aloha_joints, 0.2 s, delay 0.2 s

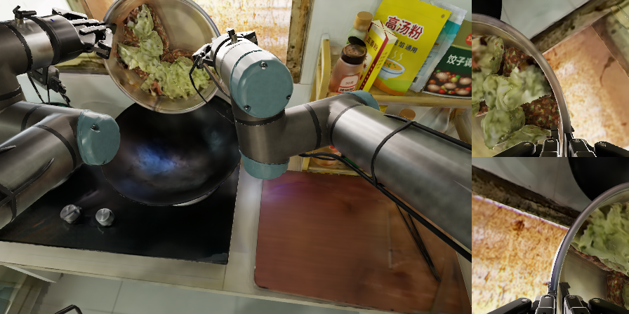R joints 115 -74 101 -185 -91 -8, 626 127 404, 85 38 -37, -45 88 -14, 8. L joints 84 -96 118 -180 -95 28, 611 355 442, 91 -18 -38, 33 85 41, 9. Camera 86 -6 762, 56 12 -82, 14 -99 -6
[1.472, -1.670, 2.067, -3.144, -1.658, 0.493, 0.10, 2.003, -1.299, 1.767, -3.235, -1.587, -0.141, 0.09]

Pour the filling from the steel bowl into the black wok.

[1.438, -1.662, 2.244, -3.530, -1.606, 0.527, 0.00, 2.023, -1.236, 1.881, -3.612, -1.614, -0.203, 0.00]
